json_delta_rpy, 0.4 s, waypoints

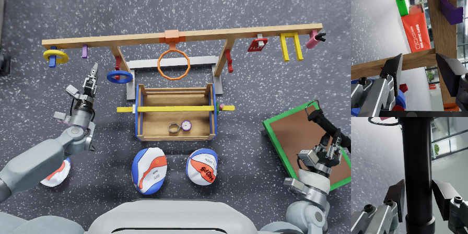R 290 -521 446, 89 -46 -3, -9 -24 97, 34. L 562 309 355, 98 -17 -7, 3 -25 97, 42. Camera 155 -8 1213, 24 1 -97, 0 -100 -1

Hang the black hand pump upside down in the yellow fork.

{"right": {"position": {"x": 22.3, "y": 17.1, "z": 3.1}, "rotation": {"roll": 18.8, "pitch": -17.8, "yaw": -1.2}, "grip": 0.21}, "left": {"position": {"x": -22.6, "y": 95.2, "z": -14.4}, "rotation": {"roll": -2.6, "pitch": -4.1, "yaw": 7.1}, "grip": 0.42}}
